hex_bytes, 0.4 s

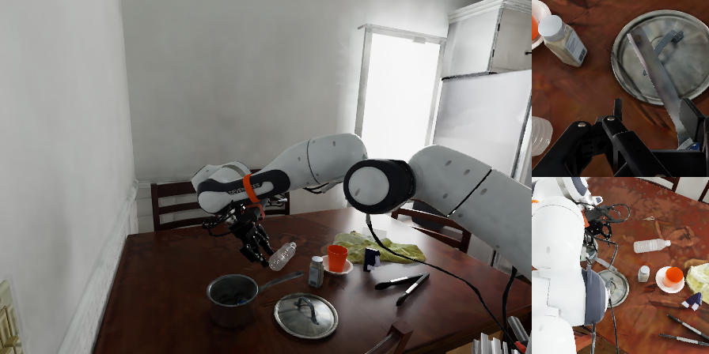R 20 444 780, 63 78 -5, -27 16 -95, 57. Camera 601, 1 22 98, 100 -3 0

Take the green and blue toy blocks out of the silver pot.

678A2D75771367897D5A0
